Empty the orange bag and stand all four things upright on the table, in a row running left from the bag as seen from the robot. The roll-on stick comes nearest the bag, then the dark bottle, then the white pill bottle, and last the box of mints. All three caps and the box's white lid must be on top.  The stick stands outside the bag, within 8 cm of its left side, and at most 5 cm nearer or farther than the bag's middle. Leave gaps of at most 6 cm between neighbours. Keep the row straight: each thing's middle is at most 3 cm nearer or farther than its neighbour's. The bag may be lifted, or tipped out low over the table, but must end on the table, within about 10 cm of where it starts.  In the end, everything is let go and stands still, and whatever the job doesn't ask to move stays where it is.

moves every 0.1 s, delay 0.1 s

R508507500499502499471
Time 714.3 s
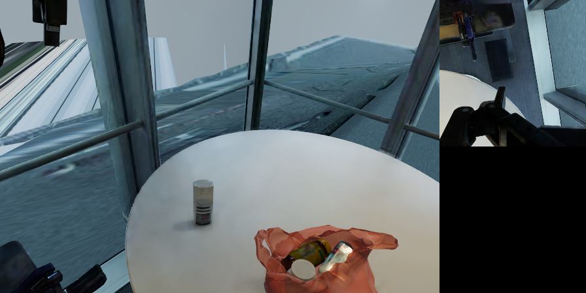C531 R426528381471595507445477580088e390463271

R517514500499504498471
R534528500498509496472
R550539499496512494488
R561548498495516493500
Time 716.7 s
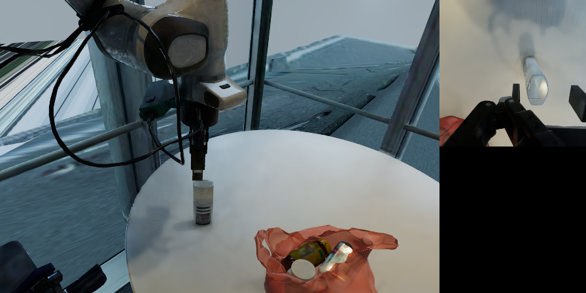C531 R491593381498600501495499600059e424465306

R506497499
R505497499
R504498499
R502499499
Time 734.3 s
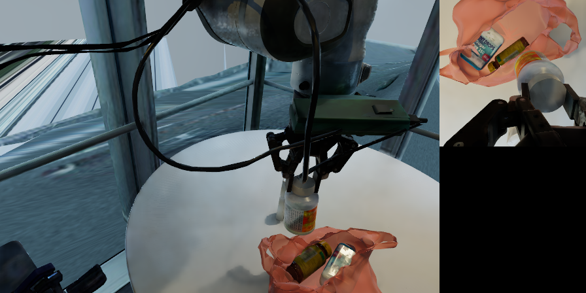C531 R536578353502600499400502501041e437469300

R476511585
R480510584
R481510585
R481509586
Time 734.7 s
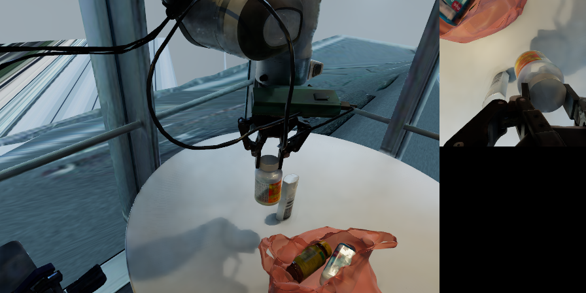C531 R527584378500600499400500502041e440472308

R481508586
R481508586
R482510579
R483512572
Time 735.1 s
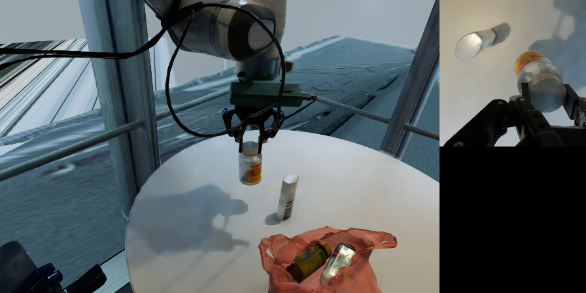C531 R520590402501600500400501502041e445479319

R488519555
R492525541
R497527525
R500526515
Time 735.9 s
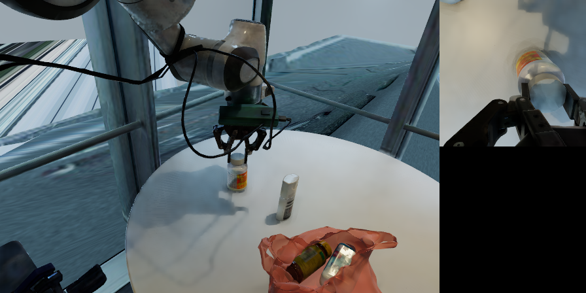C531 R516610418500600499400500502041e452493331

R499498507
R499500507
R498502507
R498503507
R498503507
R498503507
R498503506
R498503506
R498503506
R498503506
R498503506
R498503506
R499501503
R500499500
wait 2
R499499500501500501514
R499498500501500501514
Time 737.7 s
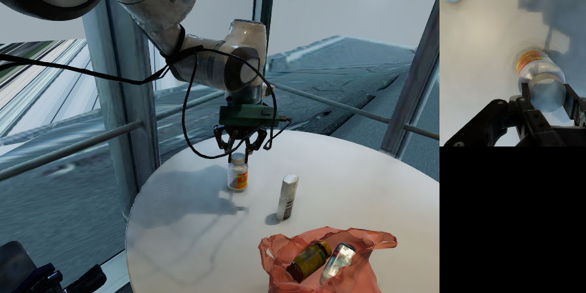C531 R516610418500600499400500502040e452493331

R499498500501500501514
R499498501501499501508
R498484503
R497470503
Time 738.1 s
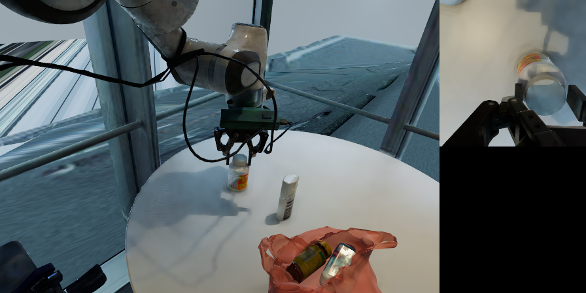C531 R517612418500600499400500502054e452494331

R497453503
R495439502
R491436492495494502490
R488438483490489502490
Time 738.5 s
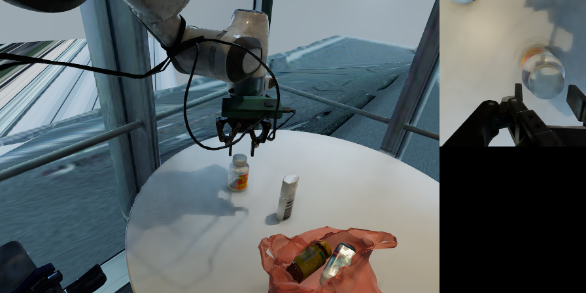C531 R518601418502600499400502502053e450491330

R486458468480478502491
R486477457471470501500
R485492451466464500500
R485500449463462500500
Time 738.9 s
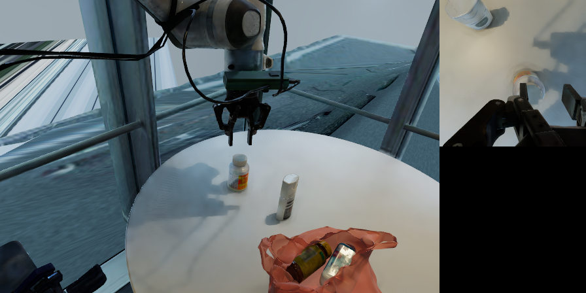C531 R515592408504598479402500482044e447487329

R487502448462461500500
R488503446461461500500
R488502444461461501500
R487500442461462501500
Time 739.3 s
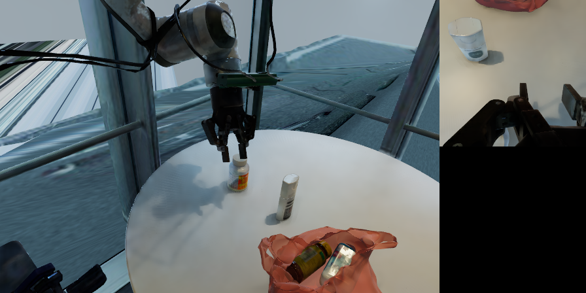C531 R512595391523580445418485444044e443488334

R487498441460462501500
R486496439460462500500
R485493438460462500500
R484490437460462500500
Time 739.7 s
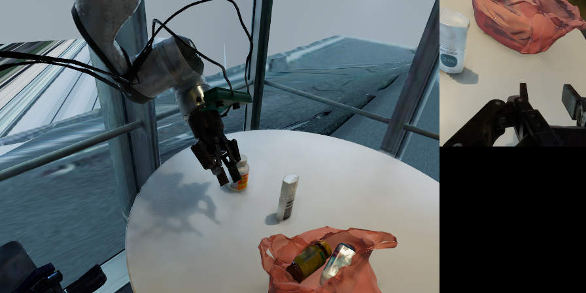C531 R510599378545557432440463429044e439488337

R484487438462464501500
R485486440463465501500
R487485445466468500500
R488485449467470500500
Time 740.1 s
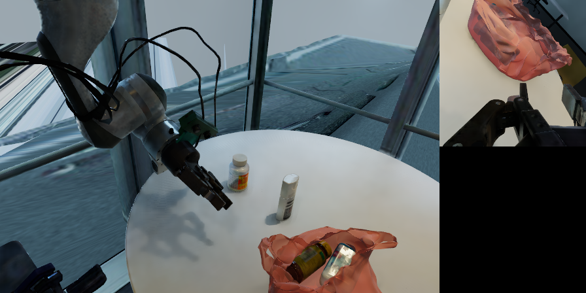C531 R507602362571532437466437430044e434485337

R488484454470473500500
R489484459472475500500
R494484464476478499500
R498483467478480499500
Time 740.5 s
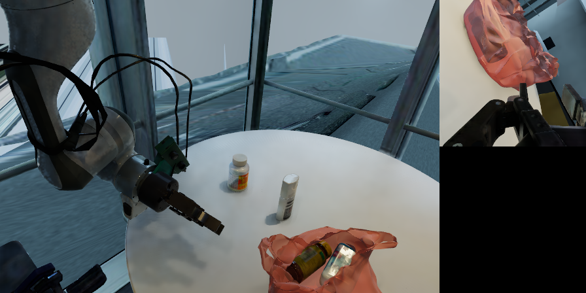C531 R505603348588514455486417446044e431483335

R509483472483486499500
R519483476488491499500
R523482483492495499500
R523483487495498499500
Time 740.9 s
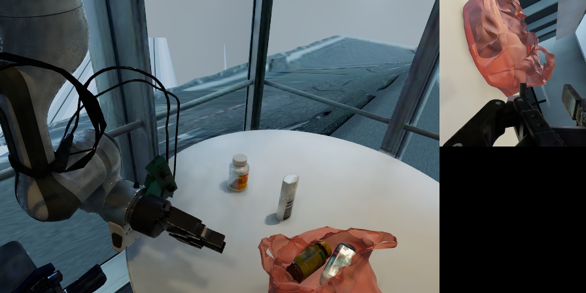C531 R508603341593509464491411455044e431482335

R515485492497499500500
R508488494
R503488496
R501489497
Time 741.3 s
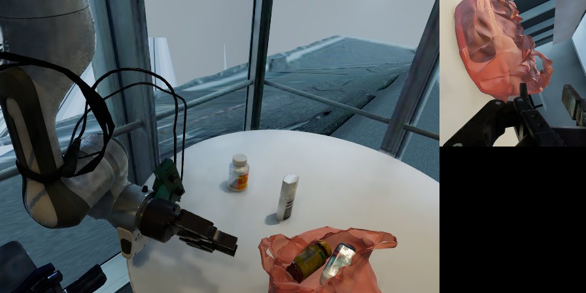C531 R512602340594507466490411456044e432482334

R501488497
R501488497
R501489497
R501491497
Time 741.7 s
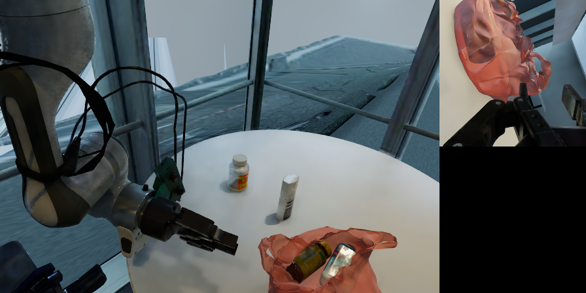C531 R512601340594507466491410457044e432481334

R500495497
R499498498
hold
R499502501
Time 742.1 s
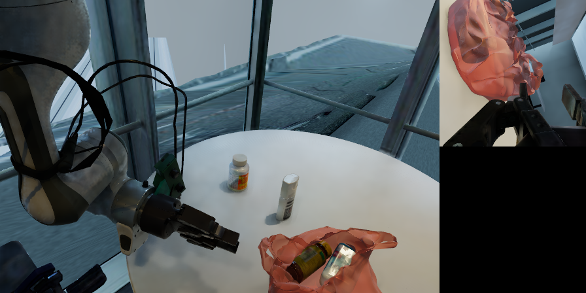C531 R512599338594507466491410458044e431479331

R500503502
R500502502
R500502502
R500502502
R500502502
R501502501
R501502501
